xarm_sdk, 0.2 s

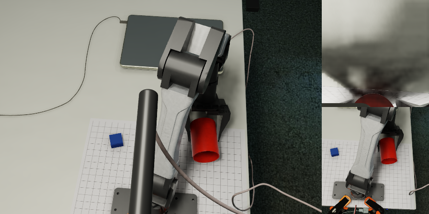R 192 -110 14, -49 -2 -87, 10 -99 -4, 74. Camera -320 -43 926, 55 5 -84, 9 -100 0
arm.set_servo_cartesian([191.6, -109.9, 14.4, -177.6, 29.6, 6.8])
arm.set_gripper_position(847)

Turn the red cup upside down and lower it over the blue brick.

arm.set_servo_cartesian([180.6, -112.7, 29.9, -179.7, 35.1, 5.6])
arm.set_gripper_position(850)
